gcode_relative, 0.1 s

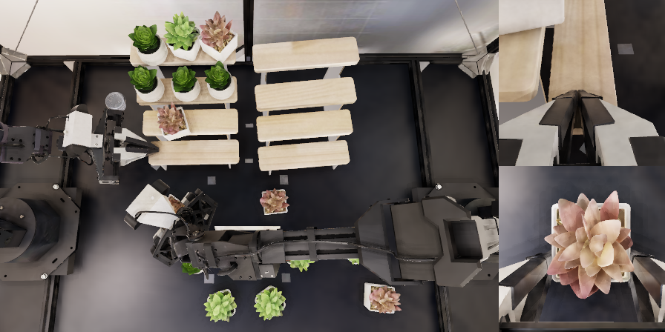R 35 154 24, 29 39 -87, 80 -60 0, 50. L 171 205 65, 3 -92 -38, -100 -3 -1, 0. Camera -4 -4 713, 21 0 -98, 0 -100 0

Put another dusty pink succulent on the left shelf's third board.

T1 G91 G1 X6.2 Y-3.9 Z11.3 A0.1 B0.1 C-1.5 S28.7
